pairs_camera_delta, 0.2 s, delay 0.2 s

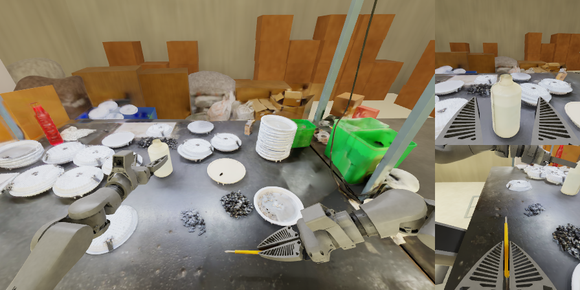R 131 299 497, -81 47 35, 5 -54 84, 8. L -276 50 729, 8 -35 93, 100 3 -7, 119. Base. Camera 586, -1 -84 -54

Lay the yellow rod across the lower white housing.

R: position x=-2 y=-5 z=-9 rotation rx=-0.6 ry=-0.2 rz=+0.0 grip=-8 | L: position x=+0 y=+0 z=+0 grip=+1 | base forward=+0 left=+0 turn_left=+0.0
